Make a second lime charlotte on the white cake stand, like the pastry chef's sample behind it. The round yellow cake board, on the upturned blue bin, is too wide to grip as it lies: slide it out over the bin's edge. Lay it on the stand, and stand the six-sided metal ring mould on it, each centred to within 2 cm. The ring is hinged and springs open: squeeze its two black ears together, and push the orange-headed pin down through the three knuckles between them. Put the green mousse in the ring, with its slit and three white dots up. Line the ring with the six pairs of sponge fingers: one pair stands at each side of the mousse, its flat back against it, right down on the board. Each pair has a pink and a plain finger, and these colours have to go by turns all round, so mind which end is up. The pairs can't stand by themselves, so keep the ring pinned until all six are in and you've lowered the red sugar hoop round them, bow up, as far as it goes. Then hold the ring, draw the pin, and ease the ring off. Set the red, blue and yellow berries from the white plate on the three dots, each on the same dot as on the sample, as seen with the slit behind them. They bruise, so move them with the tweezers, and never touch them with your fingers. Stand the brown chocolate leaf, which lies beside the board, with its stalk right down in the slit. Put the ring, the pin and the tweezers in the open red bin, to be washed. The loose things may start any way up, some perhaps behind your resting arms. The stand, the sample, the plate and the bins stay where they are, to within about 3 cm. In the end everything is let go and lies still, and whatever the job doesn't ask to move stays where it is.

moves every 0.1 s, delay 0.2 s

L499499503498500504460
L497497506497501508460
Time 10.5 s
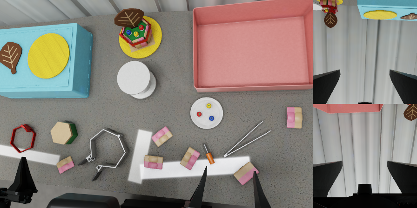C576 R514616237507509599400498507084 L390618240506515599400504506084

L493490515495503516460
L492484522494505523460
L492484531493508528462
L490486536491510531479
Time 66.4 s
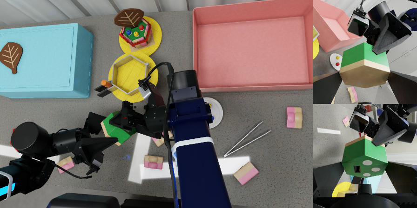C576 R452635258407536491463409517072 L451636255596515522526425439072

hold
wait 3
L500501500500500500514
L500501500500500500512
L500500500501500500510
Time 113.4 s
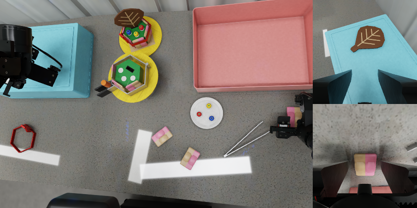C576 R567685263502594535400500506059 L369640304435571528540500592044

R499501499499500500460
R499501499499500500463
R499501499500500500463
R499501499499500500463
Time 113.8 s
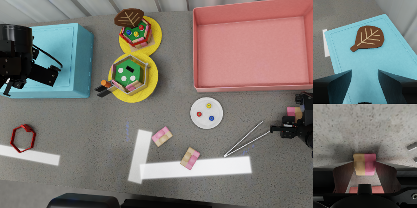C576 R568685263502594535400500506038 L369640304435571528540500592044

hold
hold
hold
hold
hold
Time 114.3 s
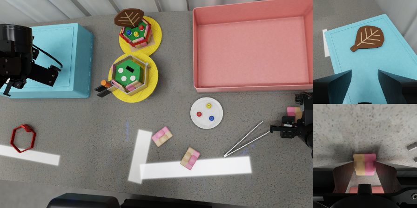C576 R568685263503594534400500506038 L369640304435571528540500592044

R499493499 L509499497503500494516
R499485499 L519497495507501487516
R488468502505494500490 L537491491513502475509
R479453509511488500490 L550486490518502466500
R460448516518477501490 L557485489518502461500
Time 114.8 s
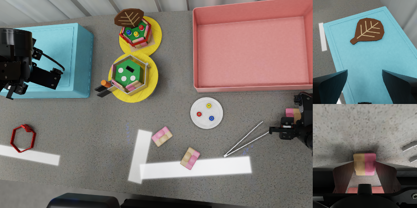C576 R565681262501594533400499505038 L376640300447578533541490591059

R446451517522470501490 L559486489516503460500
R438454518525466501490 L559486488514505460500
R438453520527465501490 L559484488513506460500
R438453521528465501490 L559483489511508461500
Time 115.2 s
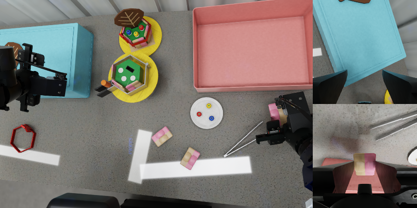C576 R546664266484585551404499472038 L397636294490586549531455584060

R436454520528464501490 L559481488509509461500
R434456518528464501490 L559480487506511462500
R433457517528463501490 L559479486505513462500
R431458516529463501490 L560478485503516463500
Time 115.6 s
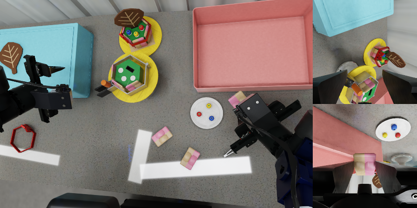C576 R521649272456566561426512434038 L418632288535575555514437577060

R431459515530463502490 L559477484502518464500
R430462515530462502490 L559477483500521466500
R430465513530462502490 L558480480498522468500
R438471510526466503490 L550481481498521474500
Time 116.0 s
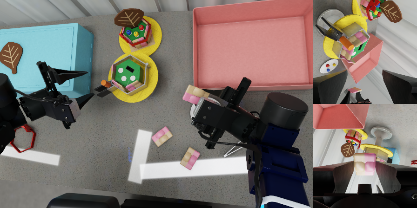C576 R497638276430548553458533416038 L437627283571553546502433574060

R447476507522470503490 L543482484498520478500
R465483504516479502490 L530486490498514485500
R476487501512486502490 L521490492499509490500
R490492500507493502490 L510493496499504495500
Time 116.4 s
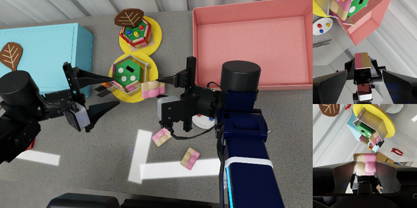C576 R473629281410532530495559420038 L457623276594527521502436577060

R496494500503497502490 L503495499500502498500
R500494500 L500496500
R500493500 L499498500
R500493500 L499498500
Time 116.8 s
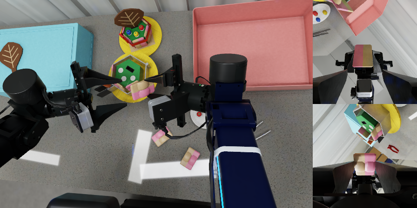C576 R470629281409531526499562422038 L459621276596524517502436577060

R500493500 L499498500
R501495500
R501496501
R501497501
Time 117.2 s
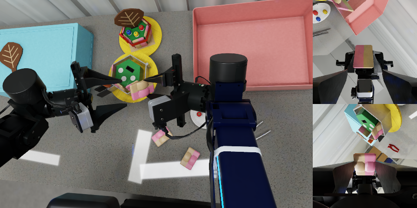C576 R470628281408530526499563422038 L459621275596524517502436577060

hold
hold
hold
hold
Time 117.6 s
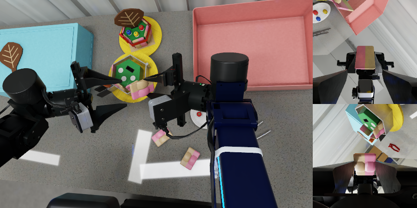C576 R470627281408529526498563423038 L459621275596524517502436577060

L505501501
L510502502500499500500
L508503502
L507505503
L507505504
L509505503
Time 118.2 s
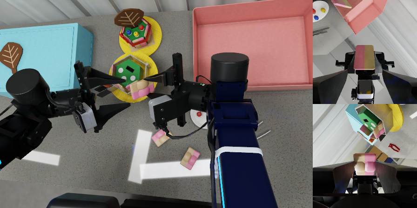C576 R470627281408529526498563423038 L462621276596523517502436577060

L508504503
L508504503
L508505503
L506505503
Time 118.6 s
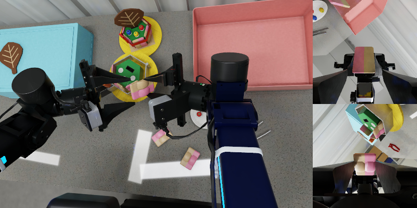C576 R470627281408529526498563423038 L465622276596523517502436577060

L503504502
L501503502
L501503502
L500503501
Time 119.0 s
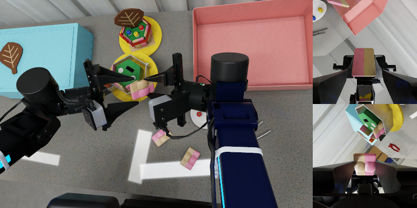C576 R470627281408529526498563423038 L466622277596523517502436577060

L500503501
L500503501
L501503500
hold
hold
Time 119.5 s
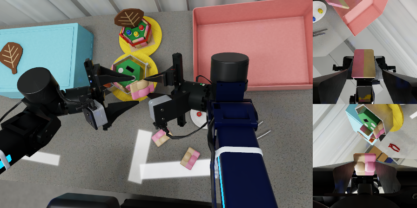C576 R470627281408529526498563423038 L466623277596523518501436577060

L499500500499500500460
L499500500499500500460
L499500500500500500460
L500500500500500500462
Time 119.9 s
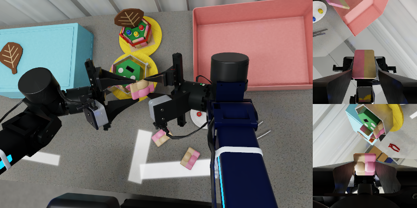C576 R470627281408529526498563423038 L466623277596524518502436577039

L500500500500500500462
L499500501500500500462
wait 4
R499500500500500500523
R499500500500500500523
R499500500500500500518
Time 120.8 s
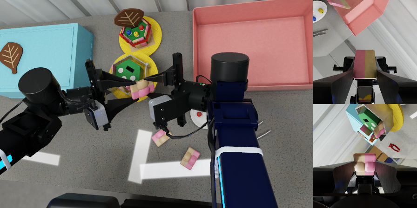C576 R470627281408529526498563423040 L466623277596524517502436577039

hold
hold
hold
hold
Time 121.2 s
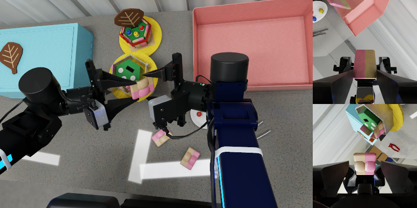C576 R470627281408529526498563423059 L466623277596524517502437577039

R507499498 L499500500
R512497496 L497500501
R516513487495499492500 L497498512490493503490
R516530478490497485500 L497495524480486506490
R508551470484494476500 L497496533470476509490
R501564467482491471500 L498498534465471511490
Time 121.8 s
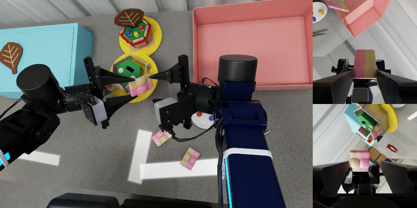C576 R475630277410537523504559419059 L465622282593529522498444583039

R497567466482487469500 L496503532463468512490
R497564467483485470500 L493508530463466513490
R500559468485483471500 L488517525464463514490
R501558468485481471500 L486520521467462515490
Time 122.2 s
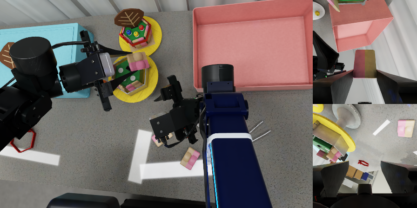C576 R473653266429570500533534412059 L465619296576553537469480593039

R502550473487482476500 L484523517472461515490
R503543477490485481500 L481526513475460516490
R504528485493491489500 L483529508483469513490
R504518491496495494500 L485531503489478509490
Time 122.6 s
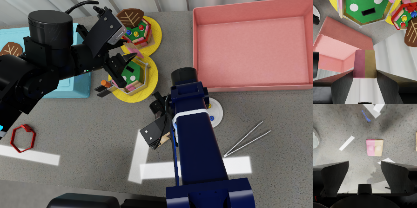C576 R472673257456586475557506418059 L461625304543579543430500571039

R503508495498497497500 L491523501495488505490
R502504496499498498500 L496513502499495502490
R502502497 L500504502
R502502497 L501501502
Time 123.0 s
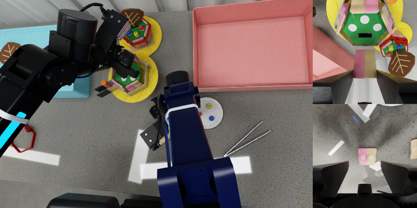C576 R473677255460588472560502420059 L457634304529587541418501557039

R502502496 L501500502
R503502496 L501500502
R502501496
R501501497
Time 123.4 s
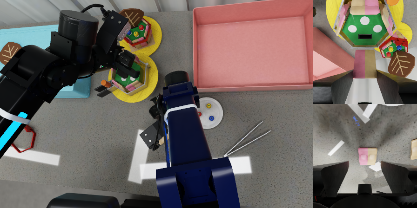C576 R473677255461588472561502420059 L457635304529587541418501557039

R501501498
hold
hold
hold
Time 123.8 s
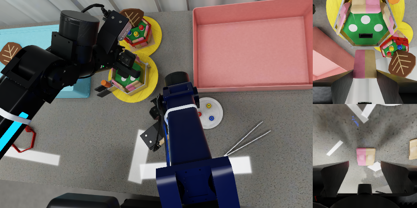C576 R473678255462588471561501421059 L458635304529586541418501557039

hold
L500502500
L500504500499500501490
L500505500
L499505499
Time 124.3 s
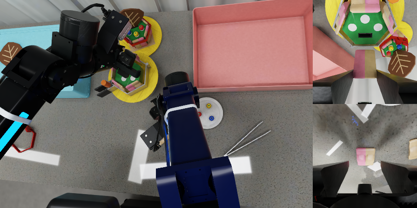C576 R473678255462588471561501421059 L458635305529586542418500557039

L499504499
L499505499
L499507499
L499507499
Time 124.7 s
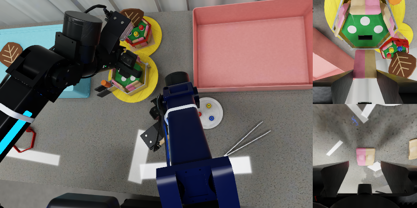C576 R473678255462588471561501421059 L458637305528587541418500557038

L500506500
L500506500
L499509500
L499511499
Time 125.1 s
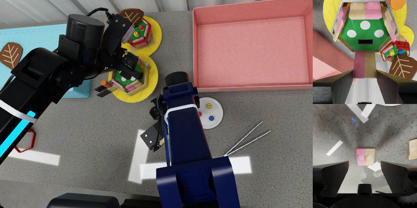C576 R473678255462588471561501421059 L458639305528587541418500557038

L499510499
L499510499
L499506499
L499505500
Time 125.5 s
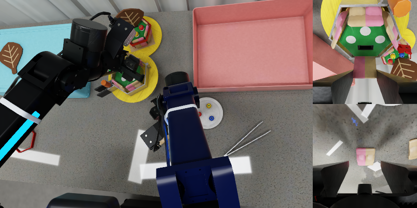C576 R473678255462588471561501421059 L457643304528587541418500557038

L499507500
L499506500
L499507500
L500508501
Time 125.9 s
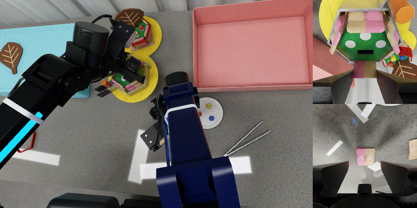C576 R473678255462588471561501421059 L457645304528587541418500557038

L500507500
L499503500
hold
hold
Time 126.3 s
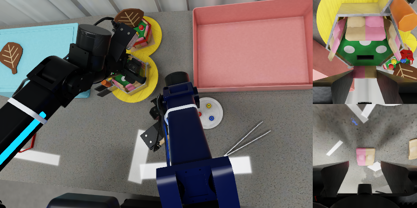C576 R473678255462588471561501421059 L457647304528587541418500557038

hold
R501504500 L499500500500500500514
R501509500 L499500500500500500506
R501512501
R500512503
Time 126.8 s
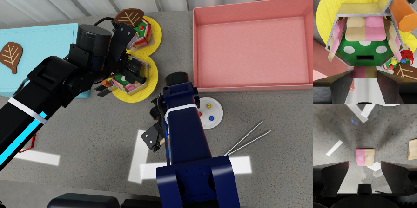C576 R473679254462587470561500421059 L457648304528587541418500557046

R500511503 L499495499
R500510503 L499490498
R499507503 L491479498
R499504503 L485471499500498500500
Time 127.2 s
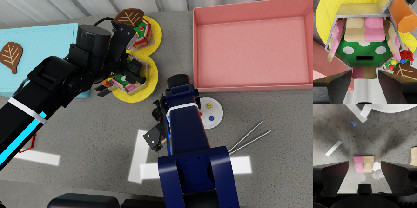C576 R473683254462587470561499421059 L457647304528587541418500557044

R500502502 L465470506500493500500
R500501502 L449476512500490500500
R499500502 L437485516499487500500
R499500502 L435491515499487501500
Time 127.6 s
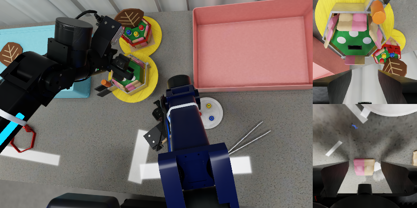C576 R473684254462587470561500421059 L445637306525587543414499551044

R499500502 L437496514499487500500
L438498515499487500500
L438503516500487500500
L438507516500487500500
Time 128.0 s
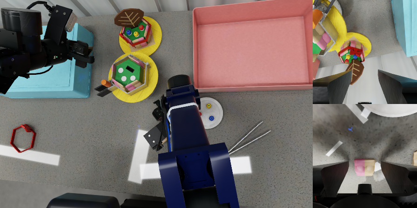C576 R473684254462588471561500421059 L420635313516587547406499534044

L448513515500489500500
L457515512499491500500
L473510509500495500500
L482506507500496500500
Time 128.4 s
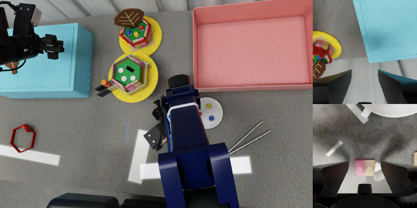C576 R473684255462588471561500421059 L397639318508587548402499518044

L493503504
L498502502
hold
hold
